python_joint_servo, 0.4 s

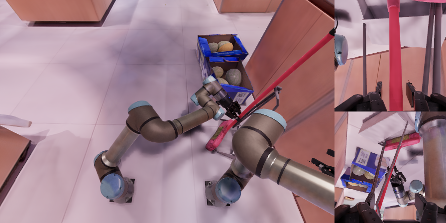R joints -47 -104 75 -8 -70 -175, 84 -540 544, 78 26 -57, -41 90 -14, 68. L joints 35 -44 59 -132 -151 53, 394 -432 300, -59 -68 -43, 79 -60 -12, 42. Camera -83 8 1058, 56 2 -83, 3 -100 0
right.servo_j([-0.816, -1.816, 1.301, -0.141, -1.215, -3.052])
right.gripper.move(0.068)
left.servo_j([0.611, -0.773, 1.024, -2.299, -2.641, 0.919])
left.gripper.move(0.042)

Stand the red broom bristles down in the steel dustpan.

left.servo_j([0.622, -0.779, 1.022, -2.275, -2.646, 0.940])
left.gripper.move(0.048)
